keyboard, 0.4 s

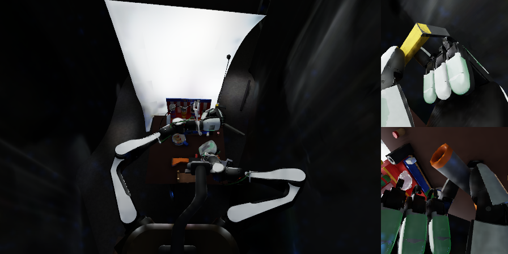R 118 1011 431, -29 95 -9, 27 -1 -96, 20, tips 47 94 67, 47 49 71, 21 76 6, 35 74 -11, 48 72 -25. L 145 866 656, 36 52 78, 93 -15 -33, 13, tips 31 -90 71, 31 -49 73, 20 -73 13, 36 -71 1, 49 -73 -16. Camera 1123, 1 84 54, 100 -1 0

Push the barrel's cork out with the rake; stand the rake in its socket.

R> r1 w1 x20 L> x13
